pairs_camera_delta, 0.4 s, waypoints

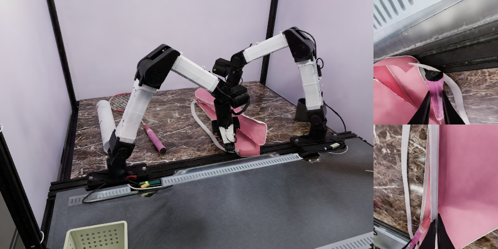R 169 -71 1265, -25 86 45, 87 0 49, 1. L 164 65 1076, 21 78 59, -98 17 12, 21. Camera 618, 0 -87 -49

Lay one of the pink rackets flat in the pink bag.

R: position x=-1 y=+0 z=+0 rotation rx=+0.0 ry=-0.2 rz=+0.2 grip=-1 | L: position x=+23 y=-11 z=-9 rotation rx=-1.6 ry=-1.9 rz=-1.5 grip=-6
